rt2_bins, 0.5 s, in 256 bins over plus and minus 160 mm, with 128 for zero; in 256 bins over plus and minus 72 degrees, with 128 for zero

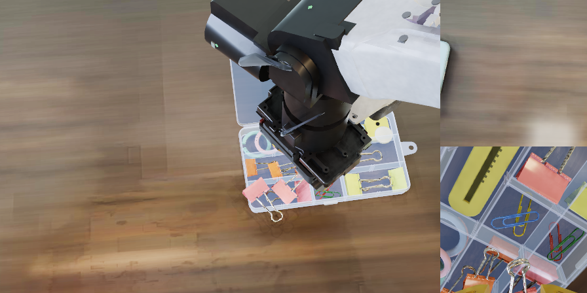R 251 -61 52, -1 -2 -100, -81 -58 2, 22. L 270 354 321, 48 -1 -88, -1 -100 1, 94. Camera 12 17 707, 37 1 -93, -7 -100 -4

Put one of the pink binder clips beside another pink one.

0 127 127 119 128 128 128 197 128 128 128 128 128 128 0
